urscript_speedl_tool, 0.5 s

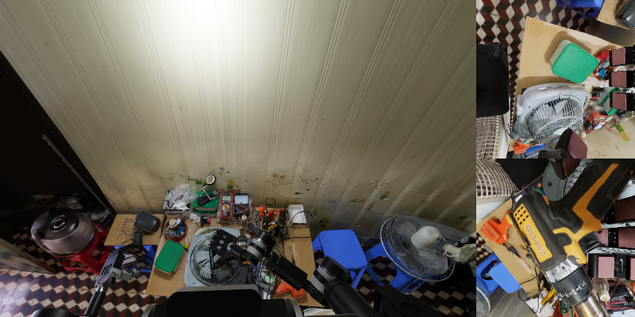R -54 1258 474, -40 86 -33, 16 42 89, 32, tips -35 80 174, -30 134 162, -29 154 136, -20 159 98. L -503 1216 417, 86 -15 49, 26 -69 -67, 84, tips -26 -96 159, -2 -183 189, -7 -206 164, -9 -224 134. Camera 1521, -1 73 69, 100 1 0

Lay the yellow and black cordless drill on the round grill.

speedl(in_tool([0.052, 0.002, 0.022, 0.01, -0.02, 0.00]), a=5) # right
rq_move(190) # right
set_thumb([0.000, 0.000, 0.000]) # right
set_index([0.000, 0.000, 0.000]) # right
set_middle([0.000, 0.000, 0.000]) # right
set_ring([0.000, 0.000, 0.000]) # right
speedl(in_tool([0.000, 0.000, 0.000, 0.00, 0.00, 0.00]), a=5) # left
rq_move(81) # left
set_thumb([0.000, 0.000, 0.000]) # left
set_index([0.000, 0.000, 0.000]) # left
set_middle([0.000, 0.000, 0.000]) # left
set_ring([0.000, 0.000, 0.000]) # left
